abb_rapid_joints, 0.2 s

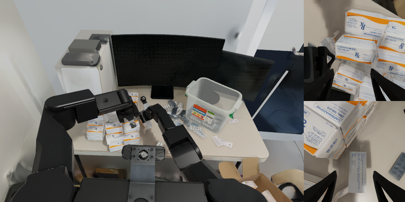R joints -51 -8 26 -34 -14 14 49, 646 36 88, 47 33 -82, 58 -82 0, 62. L joints 80 -21 -94 75 -37 -69 17, 550 115 170, 25 -5 -97, -41 90 -16, 64. Camera -124 -22 945, 73 2 -69, 4 -100 1
T_ROB_R: MoveAbsJ [-51.0,-8.2,25.6,-34.2,-13.6,13.9,48.5], vmax, fine, tool0;
T_ROB_R: g_MoveTo 62.4;
T_ROB_L: MoveAbsJ [79.9,-21.1,-93.6,75.3,-36.7,-69.1,17.5], vmax, fine, tool0;
T_ROB_L: g_MoveTo 63.8;

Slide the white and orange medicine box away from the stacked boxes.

T_ROB_R: MoveAbsJ [-51.4,-8.2,25.7,-33.5,-13.5,14.0,48.8], vmax, fine, tool0;
T_ROB_R: g_MoveTo 61.3;
T_ROB_L: MoveAbsJ [83.6,-17.6,-101.1,71.8,-40.7,-67.0,23.0], vmax, fine, tool0;
T_ROB_L: g_MoveTo 63.1;
